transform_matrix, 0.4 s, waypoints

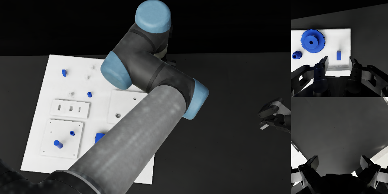R 337 -254 309, 1 -2 -100, -65 -76 1, 85. L 595 -4 68, 0 0 -100, -16 -99 0, 43. Camera 224 19 848, 36 -1 -93, -2 -100 0
right matrix: 0.758 -0.652 0.013 0.337 -0.651 -0.758 -0.025 -0.254 0.026 0.011 -1.000 0.309; gripper: 0.085
left matrix: 0.987 -0.158 0.002 0.595 -0.158 -0.987 -0.001 -0.004 0.002 0.001 -1.000 0.068; gripper: 0.043

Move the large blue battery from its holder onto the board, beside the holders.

left matrix: 0.991 -0.137 0.006 0.499 -0.137 -0.991 -0.004 0.071 0.007 0.003 -1.000 0.080
